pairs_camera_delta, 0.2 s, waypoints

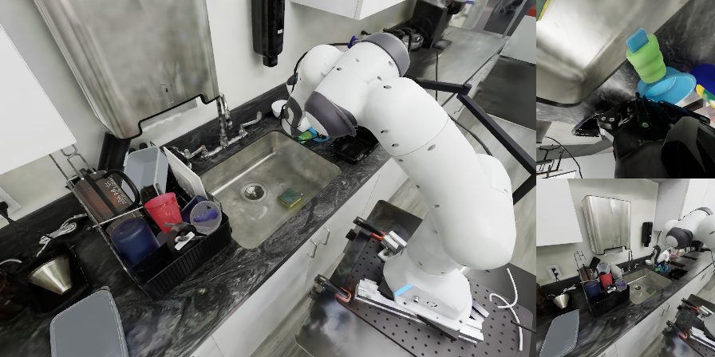R 240 -186 1192, 43 45 79, -8 -85 53, 5. Camera 782, 0 -68 -73

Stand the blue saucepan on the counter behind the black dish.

position x=+2 y=-2 z=-2 rotation rx=-0.3 ry=+0.1 rz=+0.2 grip=-5
